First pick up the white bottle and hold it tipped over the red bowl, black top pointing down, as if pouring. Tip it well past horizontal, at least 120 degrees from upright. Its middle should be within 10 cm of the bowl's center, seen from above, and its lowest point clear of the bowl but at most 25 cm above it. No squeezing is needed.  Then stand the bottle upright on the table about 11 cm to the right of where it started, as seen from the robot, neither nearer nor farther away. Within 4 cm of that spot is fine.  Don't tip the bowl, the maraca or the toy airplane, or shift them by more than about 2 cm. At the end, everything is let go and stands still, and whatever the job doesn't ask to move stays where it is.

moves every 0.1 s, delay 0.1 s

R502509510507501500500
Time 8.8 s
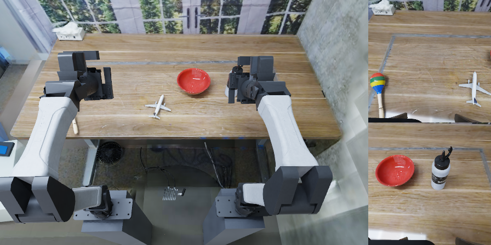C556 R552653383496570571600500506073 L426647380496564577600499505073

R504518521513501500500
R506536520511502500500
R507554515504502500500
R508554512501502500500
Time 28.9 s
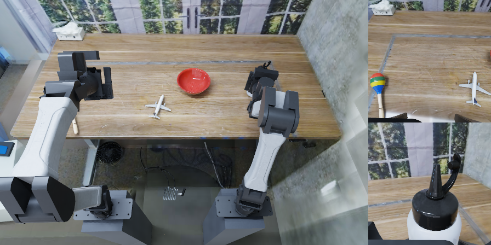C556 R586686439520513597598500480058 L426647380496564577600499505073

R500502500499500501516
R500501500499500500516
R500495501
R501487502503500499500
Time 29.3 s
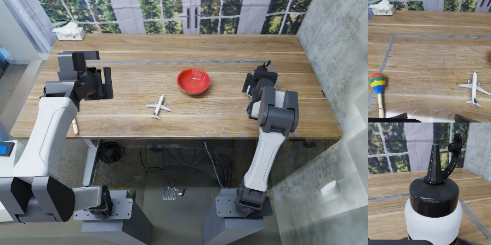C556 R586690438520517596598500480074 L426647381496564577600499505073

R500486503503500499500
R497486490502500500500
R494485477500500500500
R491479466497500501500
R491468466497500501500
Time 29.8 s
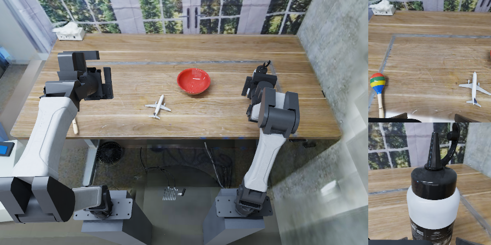C556 R584692432520522595598500480074 L426647381496564577600499505073

R493463471499500501500
R494449476498500501500
R494441476494500502500
R496446487
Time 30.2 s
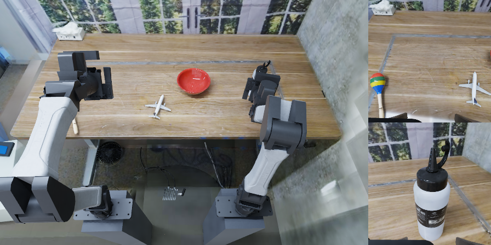C556 R582686420519534592598500480074 L426647381496564577600499505073

R500451503507500498500
R502465510508500498500
R501478507505500499500
R501479507505500499500
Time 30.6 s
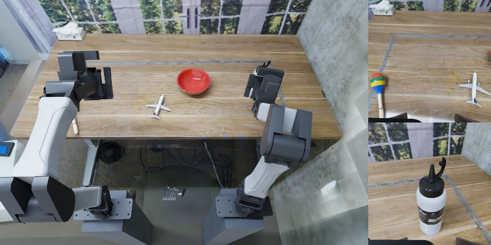C556 R581678417519536591598500480074 L426647381496564577600499505073

R501478507505500499500
R501480506505500499500
R501483505504500499500
R500489503
R500495501
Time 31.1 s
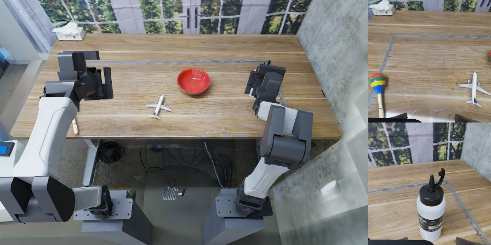C556 R582674419519532593598500480074 L426647381496564577600499505073

hold
hold
hold
hold
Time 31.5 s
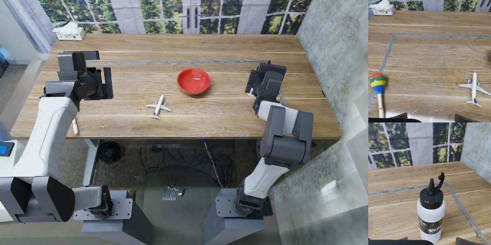C556 R582673419519532593598500480074 L426647381496564577600499505073

hold
hold
hold
hold
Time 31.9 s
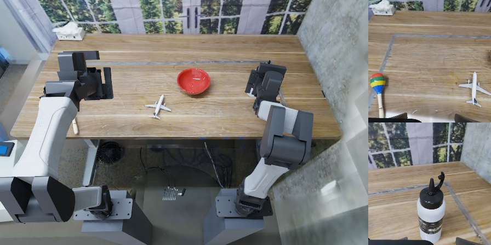C556 R582673419519532593598500480074 L426647381496564577600499505073

hold
hold
hold
hold
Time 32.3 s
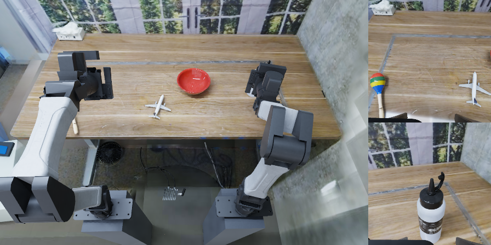C556 R582673419519532593598500480074 L426647381496564577600499505073

hold
hold
hold
hold
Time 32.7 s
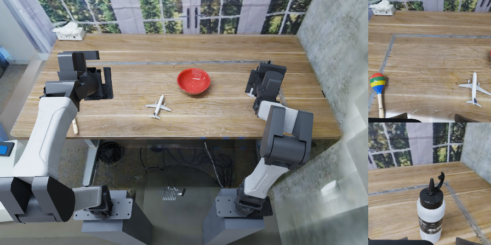C556 R582673419519532593598500480074 L426647381496564577600499505073

done
